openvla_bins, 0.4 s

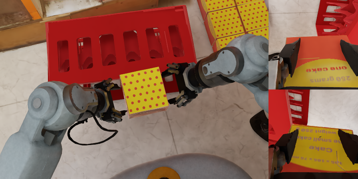R 81 0 917, -48 21 85, 23 97 -11, 62. L -32 29 913, 41 -1 91, -25 -96 11, 61. Camera 1227, 0 -23 -97

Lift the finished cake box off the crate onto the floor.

133 158 152 128 128 128 171 133 158 152 127 128 128 167
